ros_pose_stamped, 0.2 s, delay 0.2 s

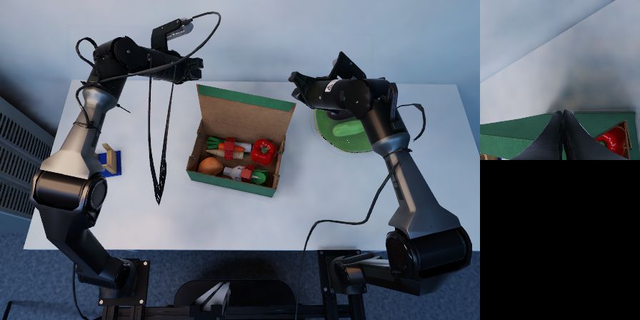R 397 -157 284, 54 36 -76, -25 -79 -55, 0. L 463 91 270, 39 -55 -74, 17 83 -53, 0. Camera -2 -2 863, 36 -2 -93, -1 -100 2
right_pose: {position: {x: 0.3969, y: -0.1574, z: 0.2835}, orientation: {x: -0.916, y: 0.204, z: -0.241, w: 0.247}}
right_gripper: {position: 0.0000}
left_pose: {position: {x: 0.4634, y: 0.0907, z: 0.2704}, orientation: {x: 0.024, y: 0.931, z: -0.291, w: 0.217}}
left_gripper: {position: 0.0000}

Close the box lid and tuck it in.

right_pose: {position: {x: 0.4042, y: -0.1673, z: 0.2675}, orientation: {x: -0.916, y: 0.186, z: -0.269, w: 0.232}}
